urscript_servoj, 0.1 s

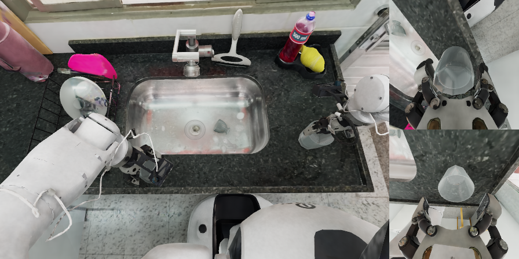R joints 46 -45 -33 -113 39 53 69, 346 -181 295, -1 2 -100, 9 -100 -2, 119. L joints -94 -49 117 -120 85 -37 45, 230 374 275, -15 -29 -95, -87 49 -1, 92. Camera 144 200 924, 32 4 -95, 1 -100 -4
servoj([0.7998, -0.7857, -0.5695, -1.9782, 0.6808, 0.9185, 1.2119]) # right
rq_move(3) # right
servoj([-1.6355, -0.8568, 2.0494, -2.0964, 1.4907, -0.6386, 0.7792]) # left
rq_move(59) # left

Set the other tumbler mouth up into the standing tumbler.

servoj([0.8420, -0.7036, -0.5375, -1.9636, 0.8352, 0.8093, 1.1480]) # right
rq_move(1) # right
servoj([-1.5735, -0.8227, 1.9863, -1.9762, 1.4239, -0.6310, 0.9866]) # left
rq_move(148) # left
